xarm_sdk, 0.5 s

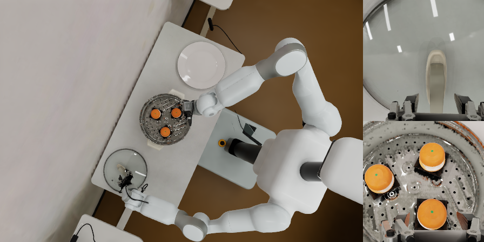R 561 -6 251, 36 23 -91, 53 -85 0, 72. L 704 482 66, 49 -12 -87, 23 97 0, 56. Camera 511 78 1466, 1 -4 -100, -89 -45 1
right.set_servo_cartesian([561.2, -5.8, 251.1, -179.7, -25.0, 31.9])
right.set_gripper_position(688)
left.set_servo_cartesian([704.4, 482.2, 65.7, -180.0, 30.0, 166.4])
left.set_gripper_position(529)

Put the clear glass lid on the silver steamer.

right.set_servo_cartesian([560.9, -6.2, 255.8, -179.6, -25.2, 31.7])
right.set_gripper_position(696)
left.set_servo_cartesian([705.2, 483.3, 64.6, -180.1, 29.9, 166.4])
left.set_gripper_position(520)
